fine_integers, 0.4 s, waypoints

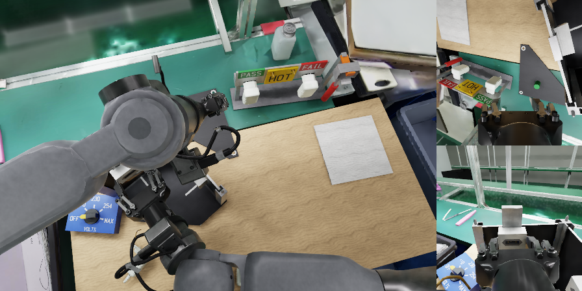R 437 337 172, 53 75 -40, 82 -58 1, 56. L 603 193 212, 51 -11 -85, -47 79 -38, 62. Camera 363 114 768, 28 7 -96, 23 -97 0
43708,33737,17245,-20215,-10530,-13332,5618,60282,19272,21225,-8051,25175,-3698,6183

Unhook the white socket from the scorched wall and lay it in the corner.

40882,30578,15266,-20160,-10550,-13367,1546,58780,22926,22684,-4054,25392,-3581,4126
